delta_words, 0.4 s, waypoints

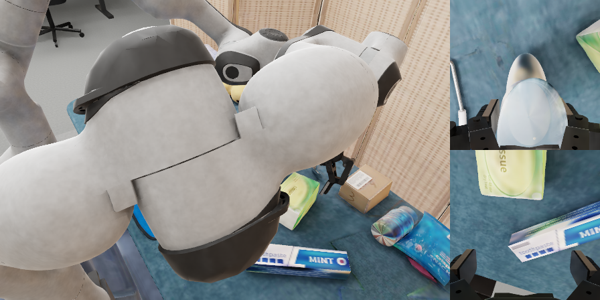R 185 516 494, -37 90 -23, 77 15 -62, 85. L 113 588 705, 0 100 0, 25 0 -97, 50. Camera 698, 0 65 76, 100 0 0

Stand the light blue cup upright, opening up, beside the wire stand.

R right 0 tipaway 0 L right 3 down 2 near 1 tipaway 0 open 28
